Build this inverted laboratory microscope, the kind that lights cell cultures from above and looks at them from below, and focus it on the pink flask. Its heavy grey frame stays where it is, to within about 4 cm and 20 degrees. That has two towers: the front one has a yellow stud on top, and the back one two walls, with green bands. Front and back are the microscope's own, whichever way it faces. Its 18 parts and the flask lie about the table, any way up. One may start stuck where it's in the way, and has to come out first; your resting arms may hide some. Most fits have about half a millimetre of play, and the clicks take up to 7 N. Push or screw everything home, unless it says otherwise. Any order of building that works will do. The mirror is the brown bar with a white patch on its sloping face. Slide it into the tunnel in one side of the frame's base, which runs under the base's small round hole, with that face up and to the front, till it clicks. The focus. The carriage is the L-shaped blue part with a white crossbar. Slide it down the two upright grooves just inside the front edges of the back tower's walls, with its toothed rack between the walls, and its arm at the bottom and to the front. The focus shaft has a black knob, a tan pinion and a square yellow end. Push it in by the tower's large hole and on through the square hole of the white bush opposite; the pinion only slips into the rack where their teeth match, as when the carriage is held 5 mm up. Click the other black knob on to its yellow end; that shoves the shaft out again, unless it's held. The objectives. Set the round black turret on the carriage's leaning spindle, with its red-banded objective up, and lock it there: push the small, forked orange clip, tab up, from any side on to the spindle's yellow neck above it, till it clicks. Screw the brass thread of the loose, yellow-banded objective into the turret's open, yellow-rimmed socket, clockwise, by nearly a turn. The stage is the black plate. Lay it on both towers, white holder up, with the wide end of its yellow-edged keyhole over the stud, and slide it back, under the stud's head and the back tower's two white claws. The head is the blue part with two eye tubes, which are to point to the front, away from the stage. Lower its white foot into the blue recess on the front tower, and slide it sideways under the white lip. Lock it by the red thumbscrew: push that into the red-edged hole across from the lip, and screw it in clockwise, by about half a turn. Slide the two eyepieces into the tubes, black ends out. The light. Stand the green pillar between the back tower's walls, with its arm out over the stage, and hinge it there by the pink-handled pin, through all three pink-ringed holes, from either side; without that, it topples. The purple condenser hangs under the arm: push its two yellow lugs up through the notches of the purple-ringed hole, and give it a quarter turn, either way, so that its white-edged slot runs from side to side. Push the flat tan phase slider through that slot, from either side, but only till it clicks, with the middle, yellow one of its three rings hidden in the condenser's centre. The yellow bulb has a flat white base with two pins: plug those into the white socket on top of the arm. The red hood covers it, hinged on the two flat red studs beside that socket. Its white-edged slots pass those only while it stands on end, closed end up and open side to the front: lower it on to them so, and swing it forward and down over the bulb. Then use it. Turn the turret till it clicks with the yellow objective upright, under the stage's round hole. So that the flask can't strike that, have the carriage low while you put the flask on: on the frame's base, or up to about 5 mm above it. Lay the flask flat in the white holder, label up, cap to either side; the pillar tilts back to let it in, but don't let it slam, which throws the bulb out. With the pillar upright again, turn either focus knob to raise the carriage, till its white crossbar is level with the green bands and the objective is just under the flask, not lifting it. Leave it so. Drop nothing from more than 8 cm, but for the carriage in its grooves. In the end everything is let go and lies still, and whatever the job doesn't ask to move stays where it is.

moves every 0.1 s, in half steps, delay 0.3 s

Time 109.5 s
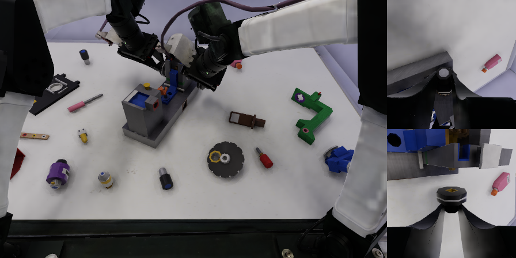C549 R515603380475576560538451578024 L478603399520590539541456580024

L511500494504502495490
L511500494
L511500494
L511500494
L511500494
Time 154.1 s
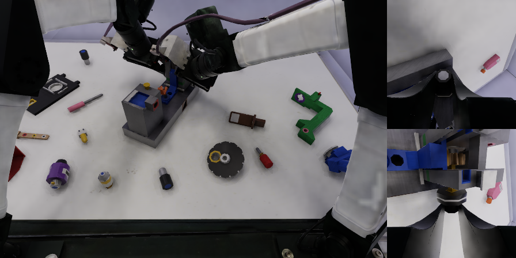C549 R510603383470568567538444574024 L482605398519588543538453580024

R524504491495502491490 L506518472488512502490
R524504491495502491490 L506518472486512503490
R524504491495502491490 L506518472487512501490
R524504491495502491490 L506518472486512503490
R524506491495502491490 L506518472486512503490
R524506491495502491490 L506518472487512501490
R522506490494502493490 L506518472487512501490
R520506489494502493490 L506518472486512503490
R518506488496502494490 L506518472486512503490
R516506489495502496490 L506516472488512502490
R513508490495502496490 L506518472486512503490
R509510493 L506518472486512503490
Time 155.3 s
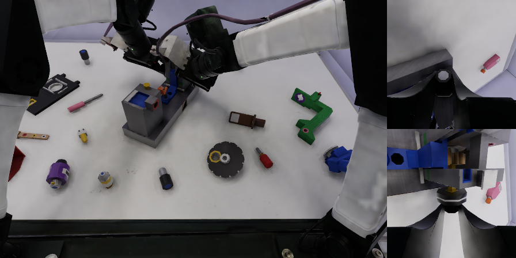C549 R510603382471569567537444574024 L482605398519588543538453580024

R509512495 L506516472487512501490
R508514497 L506518472487512501490
R508514497 L506518472486512503490
R506514496 L506518472486512503490
R505512498 L506518472487512501490
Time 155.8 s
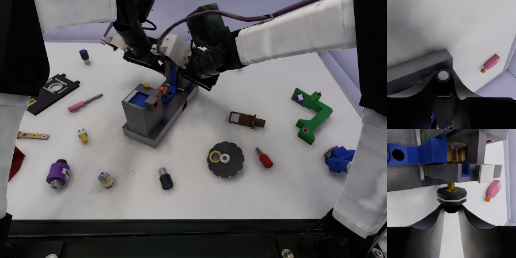C549 R511602381471569566536444575024 L482605398519588543538453580024

R503510499 L506516472488512502490
R502506501 L506518472487512501490
R500506500 L506518472487512501490
R500506500 L506518472486512503490
R500506500 L506518472486512503490
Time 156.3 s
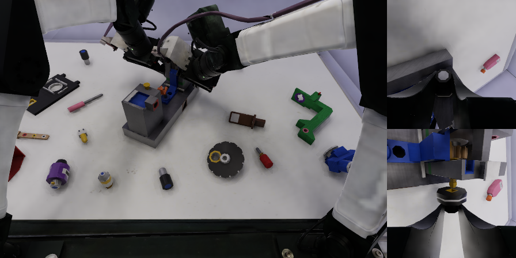C549 R512603381472570565536444575024 L482605398519588543538453580024

R500506500 L506518472486512503490
R500506500 L506518472487512501490
R499504502 L506518472487512501490
R497504501498502499490 L506518472486512503490
R497504503496502498490 L506518472487512501490
R497502503494504498490 L506518472487512501490
R495500507494504498490 L506518472487512501490
R492492509 L506518472486512503490
R489484515500504500490 L506518472487512501490
R489480515 L506518472487512501490
R489482515 L506518472487512501490
R490484513 L506518472486512503490
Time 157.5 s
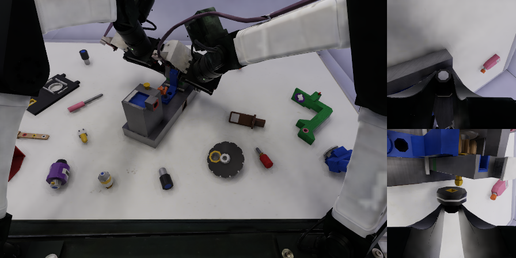C549 R512605380474574562534447577024 L482605398519588543538453580024

R491486511 L506518472486512503490
R488484512 L506516472487512501490
R489484510 L506518472487512501490
R492490508 L506518472486512503490
R497496503 L506518472486512503490
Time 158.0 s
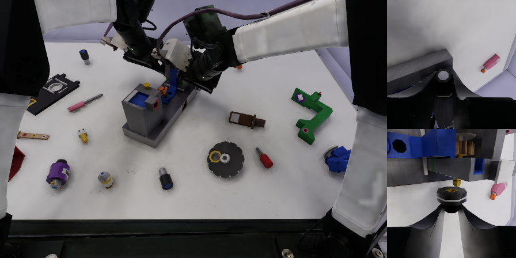C549 R512605381475574562535447577024 L482605398519588543538453580024

R500502500 L506518472487512501490
L506518472487512501490
L506518472486512503490
L506518472486512503490
L506518472487512501490
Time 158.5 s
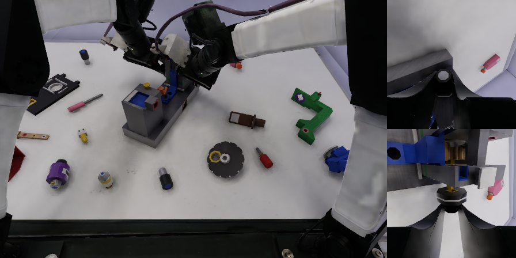C549 R512603382475573564537446576024 L482605398519588543538453580024

R498500499 L506518472487512501490
R494500498 L506518472487512501490
R492500499 L506518472487512501490
R490500502 L506518472486512503490
R488500503 L506518472487512501490
R483498504 L505518474487512501490
R484498502 L506518472487512501490
R482496501 L506518472486512503490
R480496502 L506518472486512503490
R477496503 L506518472487512501490
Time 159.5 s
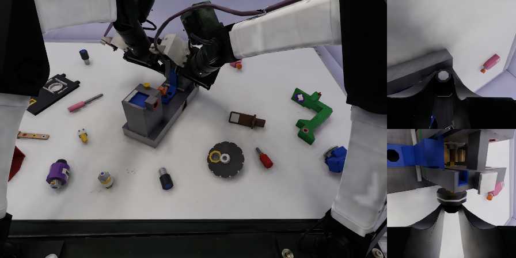C549 R511604383476573564537446576024 L482605398519588543538453580024

R477494503 L506516472488512502490
R479494504500496504490 L506518472487512501490
R480492502502496505490 L506518472486512503490
R478492501502496505490 L506518472487512501490
R478492501502496505490 L506518472487512501490
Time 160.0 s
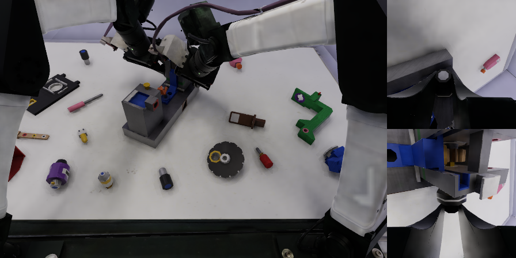C549 R512604383479574563537446576024 L482605398519588543538453580024

R480492502502496505490 L506518472486512503490
R480492502502496505490 L506518472487512501490
R480492502503494508490 L506518472487512501490
R500500500500500500490 L506518472487512501490
L506518472486512503490
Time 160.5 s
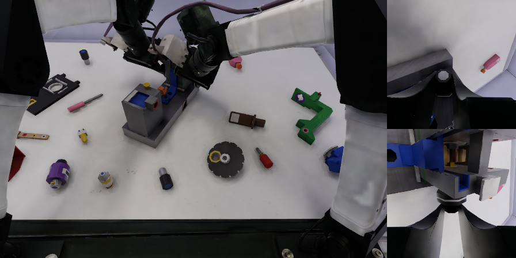C549 R512604383480575563537446576024 L482605398519588543538453580024

L506518472487512501490
L506518472487512501490
R502498496501498503490 L506518472487512501490
R506494492 L506518472487512501490
R507492488502496505490 L506518472486512503490
R509490484502496505490 L506518472486512503490
R506490485502496505490 L506518472486512503490
R506488487502496505490 L506516472487512501490
R502488490 L506518472487512501490
R501488492 L506518472486512503490
R502488490 L506518472487512501490
R501488492 L506518472487512501490
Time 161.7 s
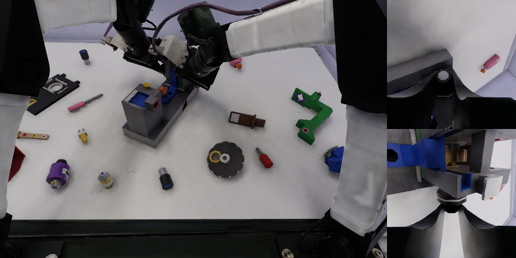C549 R511604383479575563537446576024 L482605398519588543538453580024

R502488490 L506518472486512503490
R502488490 L506518472486512503490
R502488490 L506518472487512501490
R502488490 L506518472487512501490
R503488493 L506518472487512501490
R505492498 L506518472486512503490
R508498501 L506518472486512503490
R508500501 L506518472487512501490
R508500501 L506518472487512501490
R508500501 L506518472487512501490
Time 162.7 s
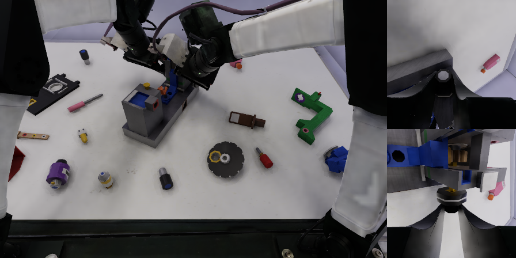C549 R511603382475574563537447576024 L482605398519588543538453580024

R506500501 L506518472487512501490
R506500501 L506518472486512503490
R506500501 L506518472486512503490
R506500501 L506518472487512501490
R506500501 L506518472487512501490
R506502501 L506518472487512501490
R506502501 L506518472486512503490
R504504500 L506518472486512503490
R504504500 L506518472487512501490
R504504500 L506516472487512501490
R504504500 L506518472487512501490
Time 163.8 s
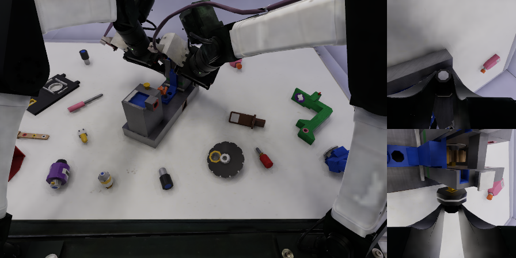C549 R511602382475573563537447576024 L482605398519588543538453580024

R504504500 L506518472487512501490
R503504499 L506518472486512503490
R503504499 L506518472487512501490
R501504498 L506518472487512501490
R502506501 L506518472487512501490
R500506500 L506518472487512501490
R500506500 L506518472487512501490
R499508502 L506518472487512501490
R497506503 L506518472486512503490
R497506503 L506518472487512501490
R494506504 L506518472487512501490
R493508506 L506518472487512501490
R492508508 L506518472486512503490
R490508509 L506518472486512503490
R487508510 L506518472487512501490
R484508511 L506518472487512501490
R484508511 L506518472486512503490
R484508511 L506518472486512503490
R486508512 L506518472487512501490
R486506512 L506516472487512501490
R487506510 L506518472487512501490
R492502503 L506518472487512501490
R494502504 L506518472487512501490
R500500500500500500490 L506518472486512503490
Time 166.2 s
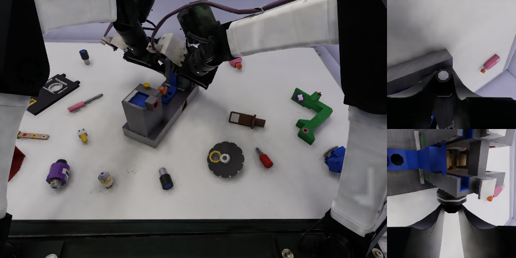C549 R510603383476574563536447576024 L482605398519588543538453580024

L506518472486512503490
L506518472487512501490
L506518472487512501490
R496498500 L506518472487512501490
R494498499 L506518472487512501490
R490496502 L506518472487512501490
R486496503501498503490 L506518472487512501490
R481494505 L506518472487512501490
R477494508502498505490 L506518472487512501490
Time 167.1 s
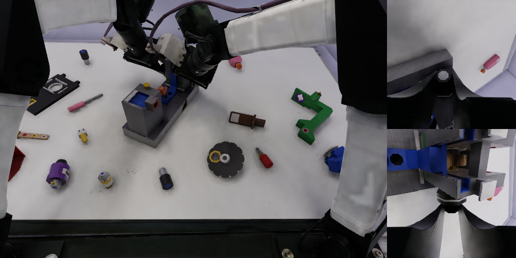C549 R510603383478575563536446576024 L482605398519588543538453580024

R472494510504498506490 L506518472487512501490
R467494512505496509490 L506518472487512501490
R461492514506496511490 L506518472487512501490
R456490516508494512490 L506518472486512503490
R456490516507494514490 L506518472487512501490
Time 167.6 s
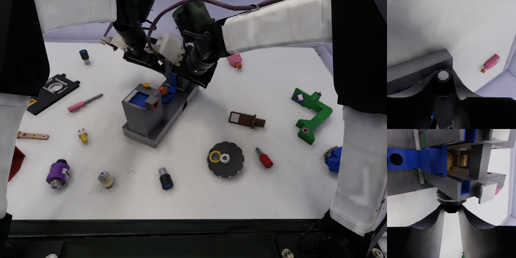C549 R510603382480576562535446577024 L482605398519588543538453580024

R500500500500500500490 L506516472487512501490
L506518472487512501490
L506518472487512501490
L506518472487512501490
R496498498503496508490 L506518472487512501490
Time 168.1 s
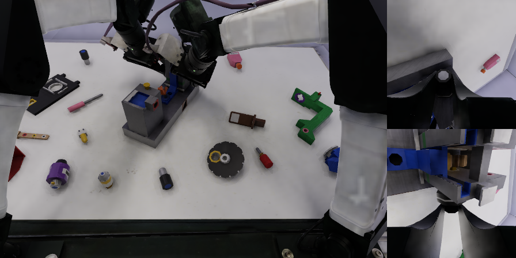C549 R510603382482577562535446577024 L482605398519588543538453580024

R494496498506494516490 L506518472487512501490
R490492498508492517490 L506516472487512501490
R483486499509492519490 L506518472487512501490
R477482499506490516490 L506518472487512501490
R476478500506490516490 L506518472487512501490
R475478502506490516490 L506518472487512501490
R473476502506490516490 L506518472487512501490
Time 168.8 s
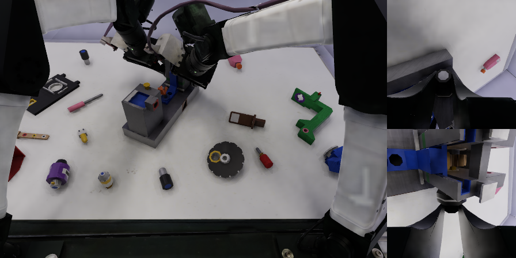C549 R510603382480575563536446576024 L482605398519588543538453580024

R471478503506490516490 L506518472487512501490
R471478503506490516490 L506518472487512501490
R468478504506490516490 L506518472487512501490
R465478505506490516490 L506518472487512501490
R467478505506490516490 L506518472487512501490
R467478505506490516490 L506518472487512501490
R467478505506490516490 L506518472487512501490
R467478505506490516490 L506518472487512501490
R467478505506490516490 L506518472487512501490
R467478505506490516490 L506518472487512501490
R467478505506490516490 L506518472487512501490
R467478505506490516490 L506518472487512501490
R467478505506490516490 L506518472487512501490
R467478505506490516490 L506518472487512501490
R462468508508488521490 L506518472487512501490
R457460508510484528490 L506518472487512501490
R455456509509484530490 L506518472487512501490
R451452507508482532490 L506518472487512501490
R455446513511484531490 L506518472487512501490
R457440519513488530490 L506518472487512501490
R461444520514490528490 L506518472487512501490
R466446518514492523490 L506518472487512501490
R465456511513490521490 L506518472487512501490
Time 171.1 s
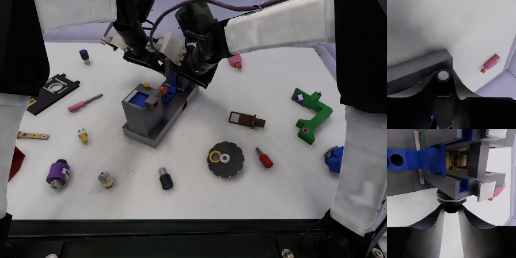C549 R510603383476575561537448577024 L482605398519588543538453580024

R462462503512490518490 L506518472487512501490
R462462501512490518490 L506518472486512503490
R460468496510488517490 L506518472486512503490
R459474493511488516490 L506518472487512501490
R460474492509488515490 L506518472487512501490
R459466493511488516490 L506518472487512501490
R459460495511488516490 L506518472487512501490
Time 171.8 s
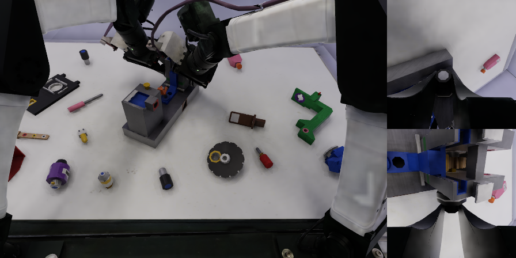C549 R509603383474575561537449578024 L482605398519588543538453580024

R463458499511490516490 L506518472487512501490
R466456503510490517490 L506518472487512501490
R466456503510490517490 L506518472487512501490
R466456503510490517490 L506518472487512501490
R466456503510490517490 L506518472487512501490
R466456503510490517490 L506518472487512501490
R466456503511490516490 L506518472487512501490
R466458503511490516490 L506518472487512501490
R468458504511492516490 L506518472487512501490
R468458504511492516490 L506518472487512501490
R468460504511492516490 L506518472487512501490
R468458504511492516490 L506518472486512503490
R468458504511492516490 L506518472487512501490
R473466502508494512490 L506518472487512501490
R480474502505496509490 L506518472487512501490
R483480499503496508490 L506518472487512501490
R487486499502498505490 L506518472487512501490
R484484502504498506490 L506518472487512501490
R482480505504498506490 L506518472487512501490
R480486502502498505490 L506518472487512501490
R477488499500496504490 L506518472487512501490
R476484505502498505490 L506518472486512503490
R475480509504498506490 L506518472486512503490
R473482508504498506490 L506518472487512501490
R471484507502498505490 L506518472487512501490
R468484508502498505490 L506518472486512503490
R468482508504496506490 L506518472487512501490
R468484508504496506490 L506518472487512501490
R468482508506496507490 L506518472487512501490
R468482508506496507490 L506518472487512501490
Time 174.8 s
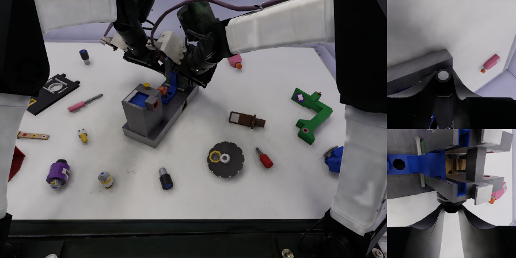C549 R508603383474575561537450578024 L482605398519588543538453580024

R468484508504496506490 L506518472487512501490
R468484508504496506490 L506518472487512501490
R470484509506496507490 L506518472487512501490
R473484506506496507490 L506518472487512501490
R481484505504498506490 L506518472487512501490
R481484503504498506490 L506518472487512501490
R481484503504498506490 L506518472487512501490
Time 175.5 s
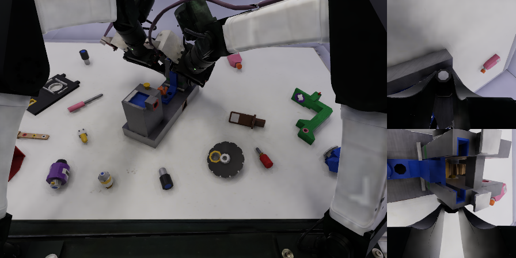C549 R507603384473575561538450578024 L482605398519588543538453580024

R481484503505498504490 L506518472487512501490
R481484503505498504490 L506518472487512501490
R486490503502496501490 L506518472487512501490
R490494502501496498490 L506518472487512501490
R490498502 L506518472487512501490
R496500500499498497490 L506518472487512501490
R496502500 L506518472487512501490
R495504502 L506518472487512501490
R495506502 L506518472487512501490
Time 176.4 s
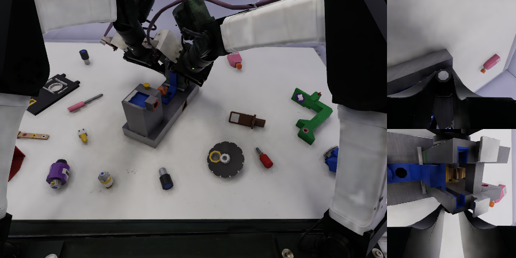C549 R506603384473575561537450578024 L482605398519588543538453580024

R493506501 L506518472487512501490
R493506501 L506518472487512501490
R493506501 L506518472487512501490
R492506503 L506518472487512501490
R492504503 L506518472487512501490
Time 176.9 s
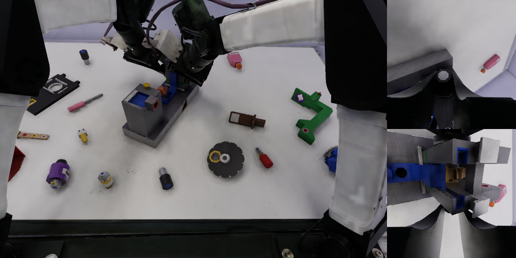C549 R506603384473575560537450578024 L482605398519588543538453580024

R492504503 L506518472487512501490
R492504503 L506518472487512501490
R492504503 L506518472487512501490
R492504503 L506518472487512501490
R492504503 L506518472487512501490
R492504503 L506518472487512501490
R492504503 L506518472487512501490
R492504503 L506518472487512501490
R504510502500500496490 L497520477488510503490
R513516499497502492490 L488522482488508503490
R522520499496504489490 L481524488489508506490
R529524497494506489490 L478526490489506506490
R530524496494506489490 L478526490489506506490
R528524495494506489490 L478526490489506506490
R528524497494506489490 L478526490489506506490
R523518497497504492490 L483518495491504505490
R516510498498504495490 L487510499497504503490
R513506501499502497490 L493504501498502499490
R510502502501502498490 L494500504501500498490
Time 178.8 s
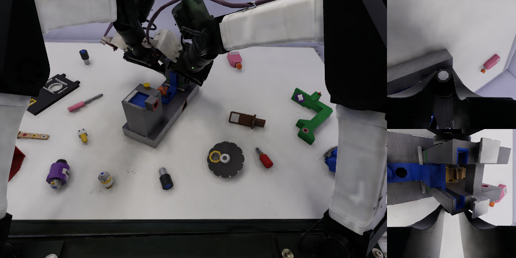C549 R506603384474576560537451579024 L482605398519588543538453580024

R510502502 L494500504
R510504502 L494500504
R510502502 L494500504
R510504502 L494500504
R510502502 L494500504
R510502502 L494500504
R510502502 L494500504
R510502502 L494500504
R510502502 L496500505
R521512496498504495521 L485516504498498504520
R532520492493506491521 L473530506497496507520
R542528488490508487520 L476530505497496507519
R563540481485512478500 L476530505498494510500
R562528477488510482500 L477520503500494511500
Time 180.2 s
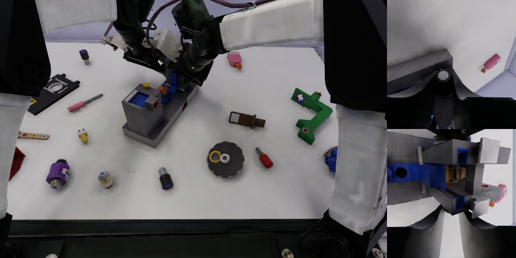C549 R505603384473575560537451579033 L482605398519589542539454580032

R559518473489508484500 L477510499501496509500
R556500465493506491500 L476500496501496509500
R552486459496504494500 L475490492501496507500
R566466463494504499500 L474478489501496507500
R586462472487510499500 L472466488502498505500
R614478488478516499500 L473460491504498506500
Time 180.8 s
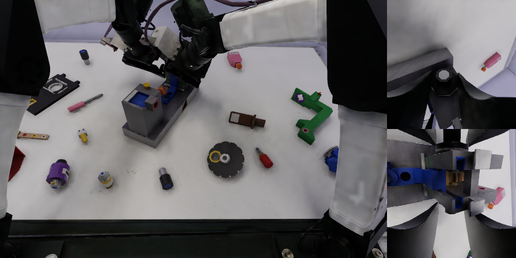C549 R502598384467572561537450578043 L482605398521589541539454580043

R633494501470520500500 L472462490503496508500
R643504507462522501500 L471464492503496508500
R643502503462522503500 L467464495503496508500
R636498489463518506500 L465460496501498507500
R627500478462516508500 L457460503503496508500
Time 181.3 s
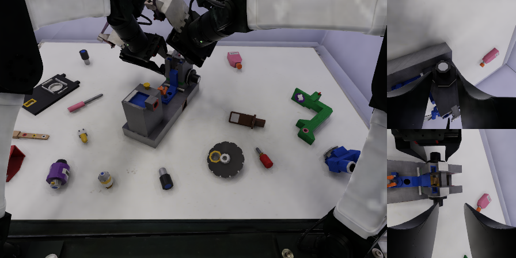C549 R505582386455563563542453577043 L482601396524588541539453579043

R624498475462516508500 L438446486511504505500
R622500474462516508500 L423432471518512499500
R609516469463516504500 L419414461523508508500
R595532461463514499500 L431400468529500515500
R584544458462514497500 L449406482530496522500
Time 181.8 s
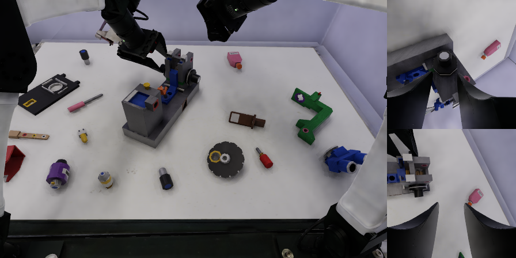C549 R519567393446557562552464577043 L479596391530588537542453577043

R573554457464514493500 L461424479522486529500
R569558462465516489500 L467438475516478538500
R568564464467516486500 L470448469510472542500
R566564463467516486500 L480452456508476538500
R567564466470518485500 L482446451511478531500
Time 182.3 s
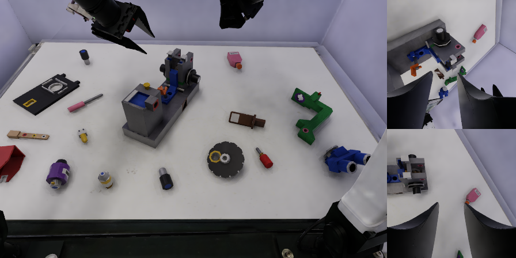C549 R524562393442554560554470579043 L474576385532582548544442568043

R567564466470518485500 L482448440510482528500
R562562468471516485500 L476462459508482523500
R549560467473514486500 L480486455505488519500
R530558465474508489500 L486508451499492517500
R513550469477504492500 L495518437496496515500
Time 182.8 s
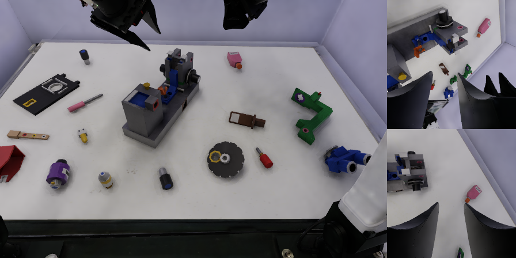C549 R528563392445557561556472578043 L480565371523583551551445566043

R506534476483500495500 L490518452497494516500
R501518487490500498500 L494520449497498512500
R499510493 L494526447495500511500
R496504498 L501536433492504508500
R495502502 L501526452497502507500
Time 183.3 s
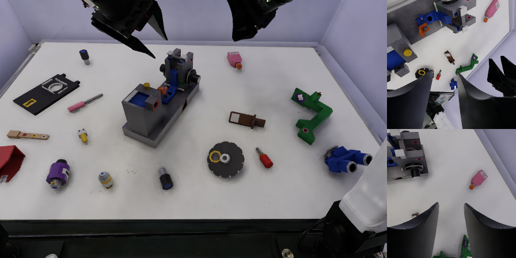C549 R532570388450566556558477578043 L485564360526584547556447564043

R497502503 L506528450497506507500
R497502503 L506528455499508506500
R497502503 L512540442497514507500
R497502503 L507534459499510508500
R497502503 L510532461502516510500
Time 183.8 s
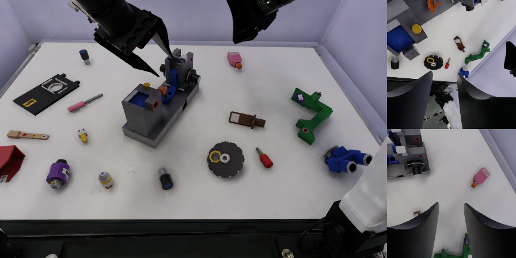C549 R533570388450566556558478578043 L488568347531587539561450562043

R498502504 L512536462506520511500
R497502503 L511542459507522514500
R498500504 L522546455511532516500
R498500504 L525546463514536517500
R498500504 L530552471519540521500
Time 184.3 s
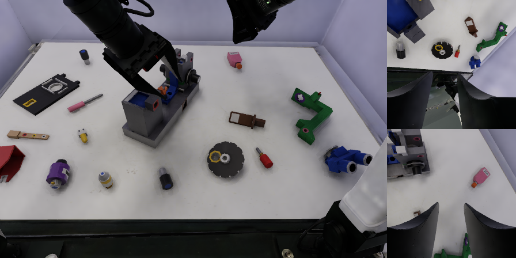C549 R533570388450566556558478578043 L494573333537589528571454553043

R497500503 L531556479523544523500
R497500503 L533562495526544526500
L534572506526542531500
L537576516528542532500
L540566524533542529500
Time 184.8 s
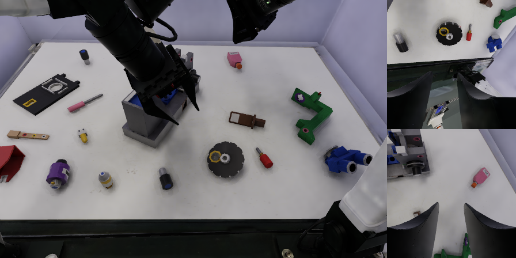C549 R533570388450566556558478578043 L503577321542588521584454527043

L545552532539542526500
L548546536542542523500
L547550538542540523500
L541554537540534524500
L528546541534522521500
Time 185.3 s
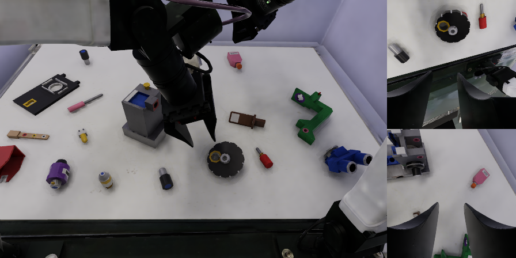C549 R532570388450566556558478578043 L512588317538591515593463495043

L520540544531516518500
L516534544529510515500
L515532546529508513500
L512528542526504511500
L510526542524500510500
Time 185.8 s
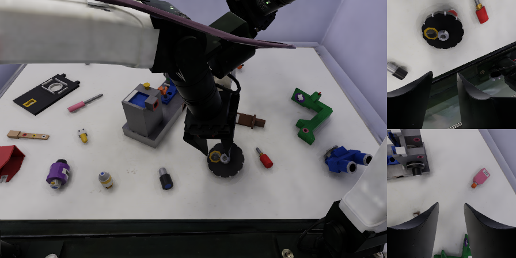C549 R532570388450566556558478578043 L518595315535592516591470473043

L508524543524498510500
L510526543522496510500
L508524543522496510500
L508526543522494510500
L505524544520494509500
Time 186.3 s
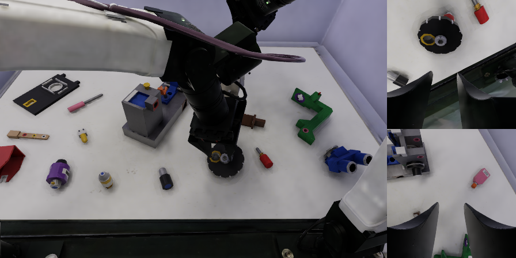C549 R532570388450566556558478578043 L521599316535592517590472465043

L503520543520492509500
L501518542520492509500
L500516539520492509500
L498514540520490509500
L499514539518490510500
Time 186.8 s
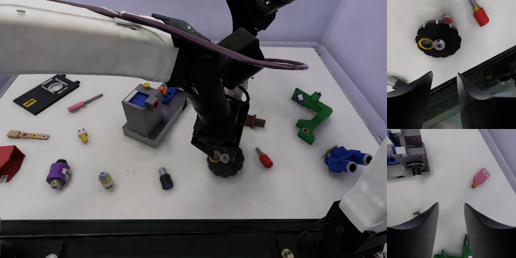C549 R532570388450566556558478578043 L522601316535592517589473463043

L497514538518490510500
L496514535516492509500
L494508530515492506500
L492502523513494506500
L495498517509496504500
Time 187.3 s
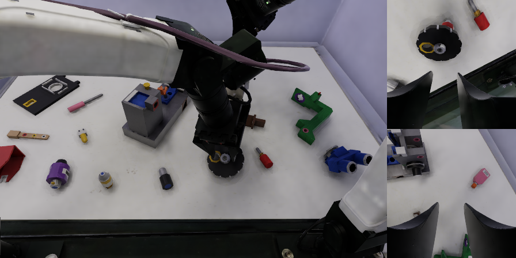C549 R532570388450566556558478578043 L523602318534592520589475463043

L496498509506496502500
L498498504
hold
hold
hold
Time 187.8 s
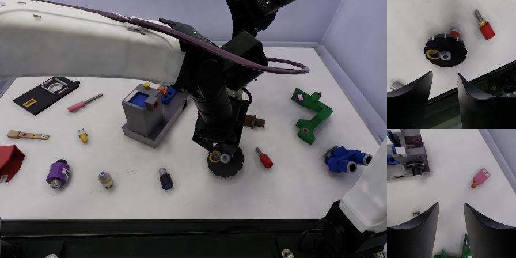C549 R532570388450566556558478578043 L522603321531591526591480464043

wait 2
L503506499
L504512500
L506516502
L507520503
L507522503
L509522504
L509524504497500497500
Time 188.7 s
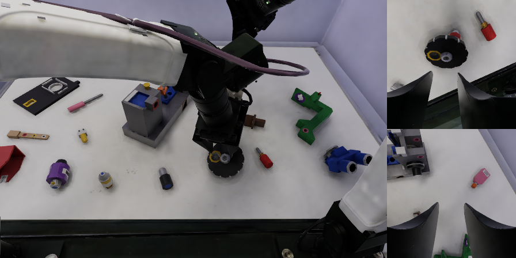C549 R532570388450566556558478578043 L522604322530592526591480464043

L507526503
L505526504
L503528503
L500526500
L498528499
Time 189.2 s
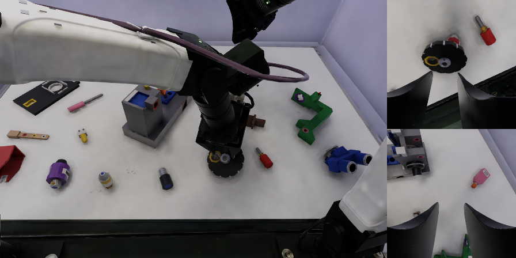C549 R532570388450566556558478578043 L524606323531591527591479464043

L498530499
L498532499
L497532497493500501500
L496532498493500501500
L496530498493500501500
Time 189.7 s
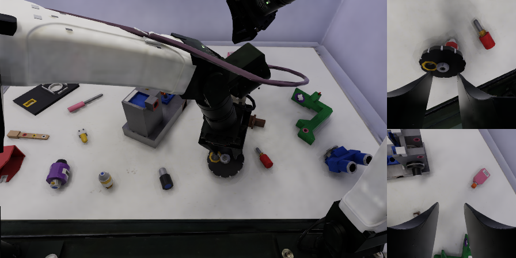C549 R532570388450566556558478578043 L526608324532591528591479464043

L497526497
L494520498
L494516498
L493512497
L493512497
